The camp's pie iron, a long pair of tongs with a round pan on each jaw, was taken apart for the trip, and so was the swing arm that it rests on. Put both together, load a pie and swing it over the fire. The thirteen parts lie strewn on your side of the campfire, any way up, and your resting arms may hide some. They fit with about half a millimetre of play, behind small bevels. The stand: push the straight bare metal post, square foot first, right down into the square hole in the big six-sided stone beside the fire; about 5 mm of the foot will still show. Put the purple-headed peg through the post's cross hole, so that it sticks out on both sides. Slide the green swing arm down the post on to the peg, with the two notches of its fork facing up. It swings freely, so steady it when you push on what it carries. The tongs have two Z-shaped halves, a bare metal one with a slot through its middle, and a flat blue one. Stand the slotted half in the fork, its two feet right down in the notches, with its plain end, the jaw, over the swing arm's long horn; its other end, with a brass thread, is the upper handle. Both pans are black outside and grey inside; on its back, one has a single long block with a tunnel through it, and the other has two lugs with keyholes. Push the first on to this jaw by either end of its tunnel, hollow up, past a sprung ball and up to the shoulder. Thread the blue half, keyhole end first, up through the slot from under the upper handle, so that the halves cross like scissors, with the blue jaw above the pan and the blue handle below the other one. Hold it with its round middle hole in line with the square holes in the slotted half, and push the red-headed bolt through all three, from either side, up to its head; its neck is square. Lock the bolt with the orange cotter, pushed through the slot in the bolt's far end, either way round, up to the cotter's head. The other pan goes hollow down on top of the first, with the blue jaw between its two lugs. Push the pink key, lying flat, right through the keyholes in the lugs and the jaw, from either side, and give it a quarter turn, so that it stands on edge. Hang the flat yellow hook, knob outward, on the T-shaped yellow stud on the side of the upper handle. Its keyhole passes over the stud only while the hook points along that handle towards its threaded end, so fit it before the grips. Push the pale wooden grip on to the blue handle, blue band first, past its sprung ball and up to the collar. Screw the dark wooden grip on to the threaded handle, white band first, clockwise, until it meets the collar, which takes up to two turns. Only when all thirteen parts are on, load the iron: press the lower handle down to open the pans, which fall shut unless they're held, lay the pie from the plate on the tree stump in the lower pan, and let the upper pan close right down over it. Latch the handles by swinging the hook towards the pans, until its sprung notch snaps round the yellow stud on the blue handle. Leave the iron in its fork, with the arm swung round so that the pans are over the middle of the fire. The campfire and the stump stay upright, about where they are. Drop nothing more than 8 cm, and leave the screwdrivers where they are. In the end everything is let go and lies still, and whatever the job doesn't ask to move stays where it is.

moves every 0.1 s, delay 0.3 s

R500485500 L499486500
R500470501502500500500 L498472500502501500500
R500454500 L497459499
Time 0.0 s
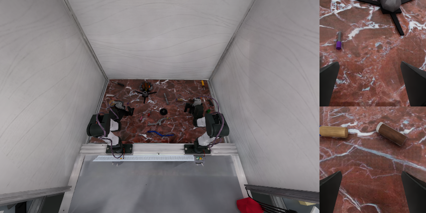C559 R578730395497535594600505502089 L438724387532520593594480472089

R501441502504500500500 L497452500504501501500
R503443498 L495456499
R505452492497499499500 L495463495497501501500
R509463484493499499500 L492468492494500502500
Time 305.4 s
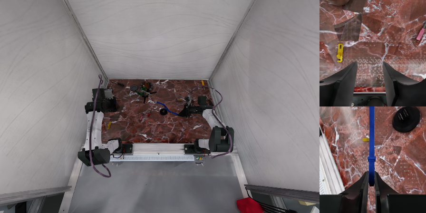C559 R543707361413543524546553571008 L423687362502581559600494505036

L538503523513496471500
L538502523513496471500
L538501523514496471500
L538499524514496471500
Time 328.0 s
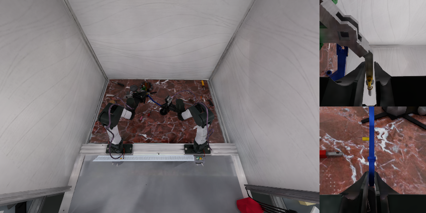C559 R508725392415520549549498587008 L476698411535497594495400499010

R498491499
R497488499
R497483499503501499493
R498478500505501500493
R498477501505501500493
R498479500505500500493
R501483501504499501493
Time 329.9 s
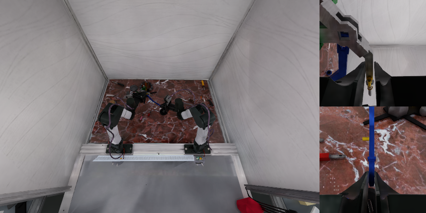C559 R507723392415522548549499587008 L476698411535497594495400499010

R503502499
R503502497501501500493
R504505496500501500493
R505507495499502500493
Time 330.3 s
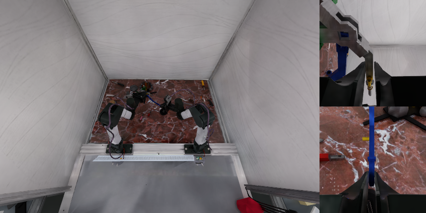C559 R507724392415522548549499587008 L476698411535497594495400499010

R505508494
R505504494
R503499494501501500493
R502495495
R502494495
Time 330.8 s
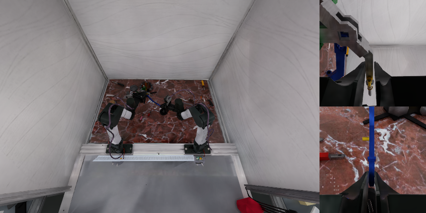C559 R507725392415522548550499587008 L476698411535497594495400499010

R502496493500501500493
R503498491499500499493
R503496493
R503492495500500501493
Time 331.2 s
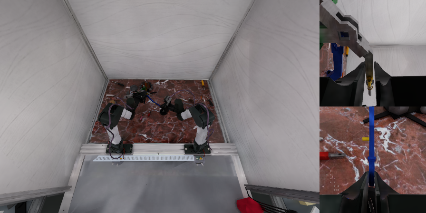C559 R507725392416522549550499587008 L476698411535497594495400499010

R503488498
R502484500503499502493
R502482502503499502493
R501479504504499503493
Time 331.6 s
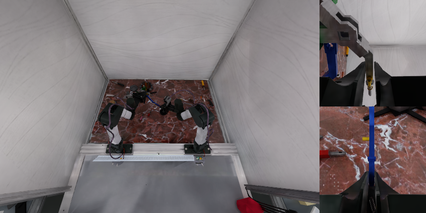C559 R507726391416524549550500586008 L476698411535498594495400499010

R501478504504499503493
R501481504504499503493
R501486503503499502493
R502490503502499502493
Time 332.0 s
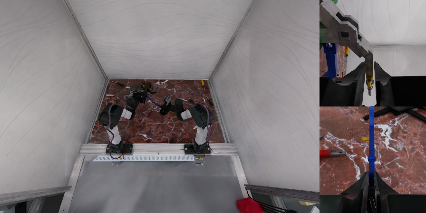C559 R507726391416524549550501586008 L476698411535498594495400499010

R502491503
R501492503503499501493
R499492503504500500493
R500493503504500500493
R501493504503500500493
R502493504503500500493
R502493503503500500493
R502493503503500500493
R502493503
R502494503
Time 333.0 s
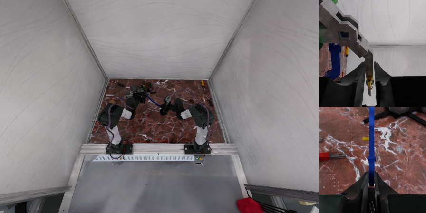C559 R506725392416523549550500587008 L476698411535498594495400499010

R501494502
R500495501
R500495500
R500495500
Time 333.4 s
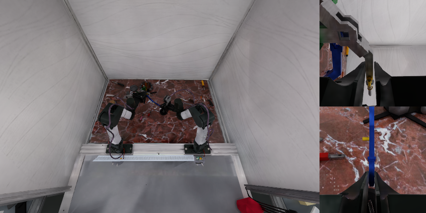C559 R506725392416523549550499587008 L476698411535498594495400499010

R500495500
R500497500
hold
hold
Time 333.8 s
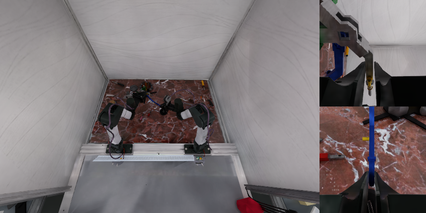C559 R506724392416522549550498587008 L476698411535498594495400499010

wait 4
R505502496
R509502493500499500493
R512502490
R513503488501499500493
R512503488
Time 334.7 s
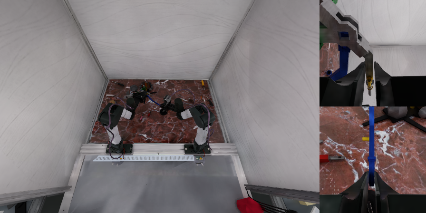C559 R506723392416522549550498587008 L476698411535498594495400499010

R509503491
R508503493
R508503495501500500493
R508504495
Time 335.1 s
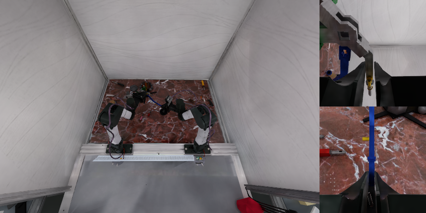C559 R510723390416522549550498587008 L476698411535498594495400499010

R507503495
R505502495
R504501495
R503501495
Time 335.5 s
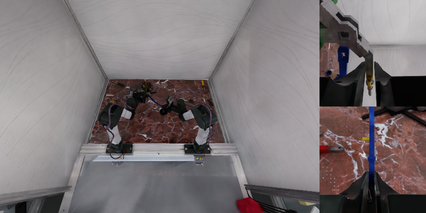C559 R511724390416523549550498586008 L476698411535498594495400499010

R503501495
R502502495
R502502495
R502501496
R501500498
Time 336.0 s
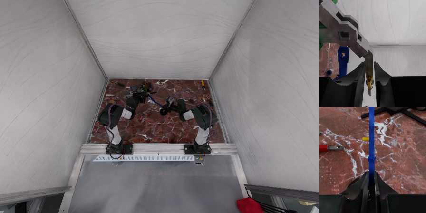C559 R512724390416523549550498586008 L476698411535498594495400499010

hold
hold
hold
hold
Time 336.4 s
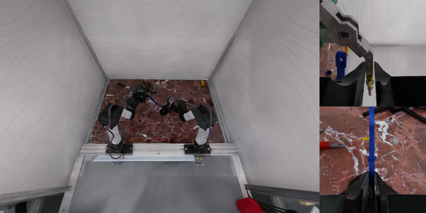C559 R512725389416522549550498587008 L476698411535498594495400499010

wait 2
R498500501
R495499502
R493498503
R491497505
R492497506
R493497506
R493499505
R493500503
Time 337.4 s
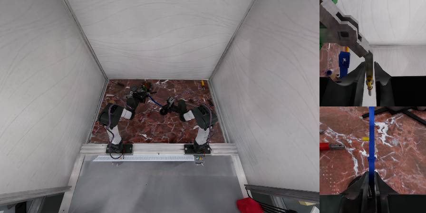C559 R512724389416521549550497587008 L476698411535498594495400499010

R493500503
R493500503
R495500503
R497502502
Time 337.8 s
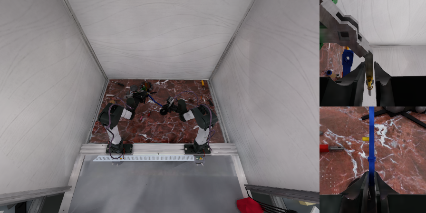C559 R512723390415521549550496587008 L476698411535498594495400499010

R500504500
R500504500
R500503499
R500502499
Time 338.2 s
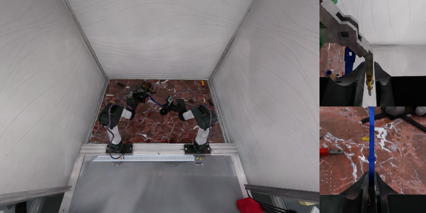C559 R510723391416521549550496587008 L476698411535498594495400499010

R500502499
R500502499
R500502499
R500502500
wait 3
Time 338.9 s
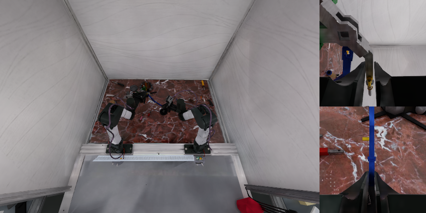C559 R511723391416522549550497587008 L476698411535498594495400499010

hold
hold
hold
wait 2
R497499502
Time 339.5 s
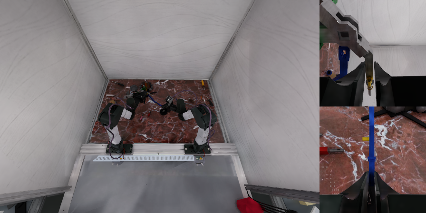C559 R511724391416522549550497587008 L476698411535498594495400499010

R495498503
R494498503
R493497504501499501493
R493498505
R494499505
R492498504
R500500500500500500493
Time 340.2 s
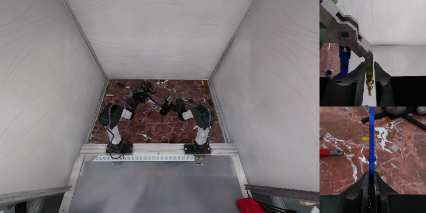C559 R509723392416522549550497587008 L476698411535498594495400499010

R500500500
hold
hold
R499496499
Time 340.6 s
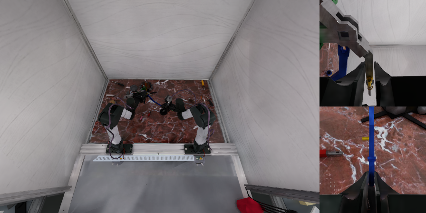C559 R509724392416522549549498587008 L476698411534498594495400499010

R497494499
R496491498
R495489498501501499493
R495487498
R496488496
R497490495
R498492493
R499494492
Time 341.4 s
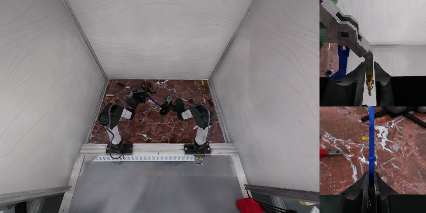C559 R508725392416524549550498586008 L476698411534498594495400499010

R500496491500499500493
R501497490499499499493
R501493494
R501491496500499500493
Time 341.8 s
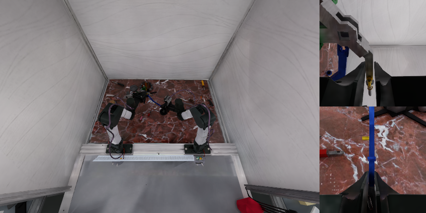C559 R508725391417524550551498586008 L476698411535498594495400499010

R501488498
R500485500502499502493
R500483502503499502493
R499480504504498503493
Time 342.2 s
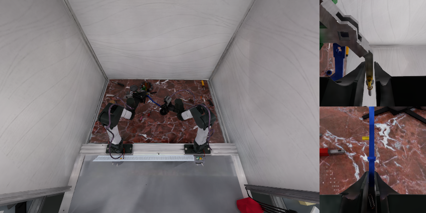C559 R508725391417525549551498586008 L476698411535498594495400499010

R499478505504498503493
R500482505504498502493
R501487504503498501493
R502493503503498499493
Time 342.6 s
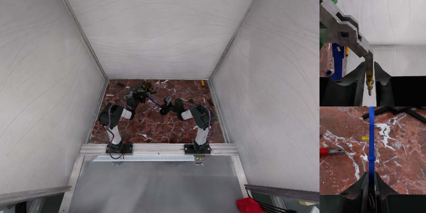C559 R508725391417525549550498586008 L476698411535498594495400499010

R502494503502498499493
R501491505504498500493
R501490506505498501493
R502490506505498501493
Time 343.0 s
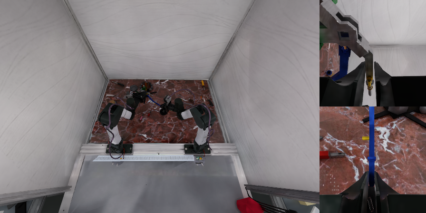C559 R507724392416524549550498587008 L476698411535498594495400499010

R502492506505498501493
R501493506505498501493
R501496504504499501493
R501498502503499500493
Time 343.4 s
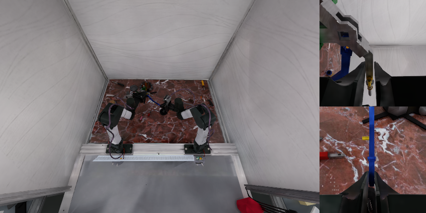C559 R507723392416524549550497587008 L476698411535498594495400499010

R501500499
R502502498
R503505496501500499493
R504507496
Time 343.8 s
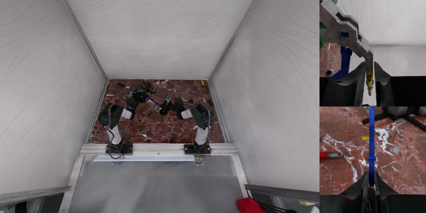C559 R507724392416524549549497587008 L476698411535498594495400499010

R505508495
R504505494
R502501494500501500493
R501497494
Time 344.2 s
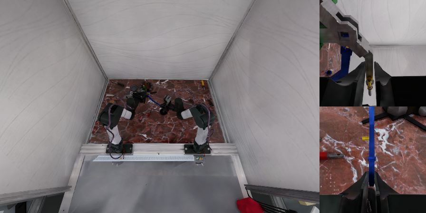C559 R507724392416523549549497587008 L476698411535498594495400499010

R501496494
R502498492499500500493
R503500491497500499493
R502498493
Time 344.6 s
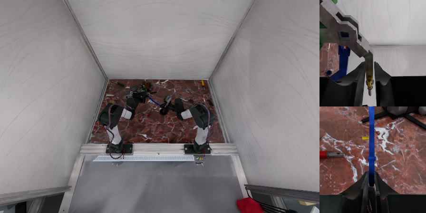C559 R507724392416524549550496587008 L476698411535498594495400499010

R502494495499500500493
R501490498
R500486500502499502493
R500484502502499502493
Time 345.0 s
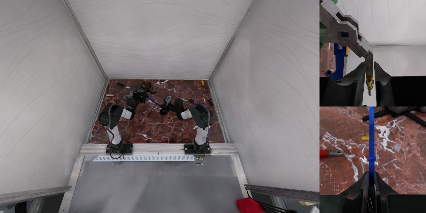C559 R507725392416525549550498587008 L476698411535498594495400499010

R500481505503499503493
R500481505503499503493
R500484504502499502493
R499490501501500501493
R499494500
R500495501500501500493
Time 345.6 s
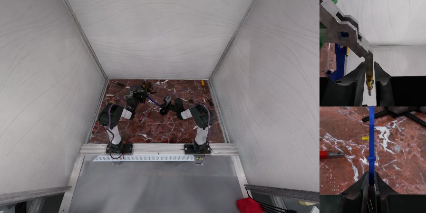C559 R507725392416524549550498587008 L476698411535498594495400499010

R500495502
R500495501
R500495501
R500495501
R500495501
R500495501
R500495501
R500495501
R500494501
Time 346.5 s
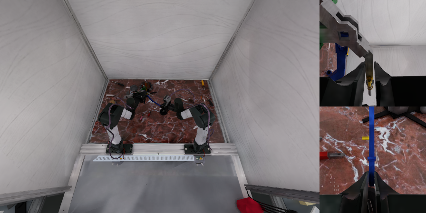C559 R507725392416525549550498587008 L476698411535498594495400499010

R500495501
R500495502
R500497502
R501498502
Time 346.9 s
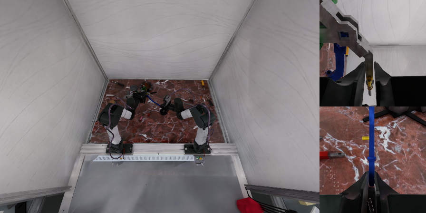C559 R507724392416525549550499587008 L476698411535498594495400499010

R501498502
R501498502
R500498502
R501498502
R501498502
R500498501
R500498501
R500498501
R500498501
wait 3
R502496502502499500493
R503494503503499499493
R503492504503498499493
R504492503503497498493
R503492503503497499493
